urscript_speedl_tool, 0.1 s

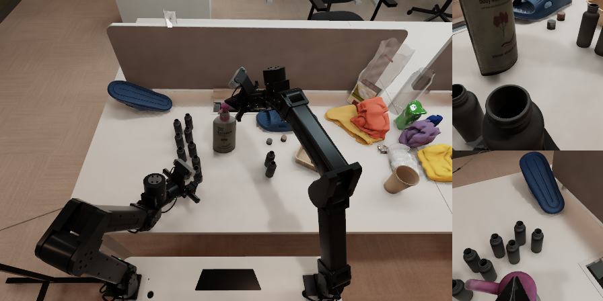R 16 586 598, -82 43 36, 40 0 92, 0. L -90 772 423, 64 31 70, 74 1 -67, 31. Camera 863, 1 82 57, 100 -2 0

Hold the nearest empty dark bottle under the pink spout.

speedl(in_tool([0.000, 0.000, 0.000, 0.00, 0.00, 0.00]), a=5) # right
rq_move(255) # right
speedl(in_tool([0.111, -0.032, 0.085, 0.18, -0.23, -0.10]), a=5) # left
rq_move(255) # left
